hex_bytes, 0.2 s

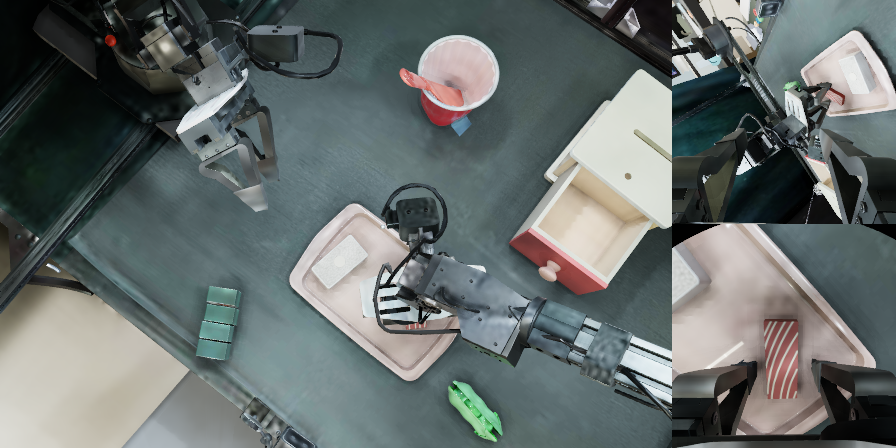R 111 850 61, 2 100 -1, 99 -2 11, 46. L -69 651 171, 52 49 -70, 10 78 62, 64. Camera 865, 1 98 20, 100 -1 0

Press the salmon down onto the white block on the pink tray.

8008008078008008004AA800800800800800800000
